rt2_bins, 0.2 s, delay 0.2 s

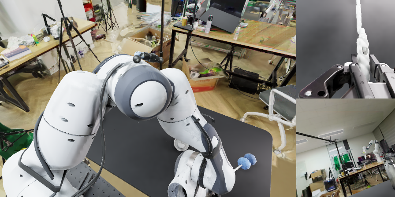R 439 -349 79, 63 -29 -72, -42 -91 0, 22. Camera 41 -272 901, 58 42 -70, 59 -81 0

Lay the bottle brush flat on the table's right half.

0 128 128 128 128 128 128 255
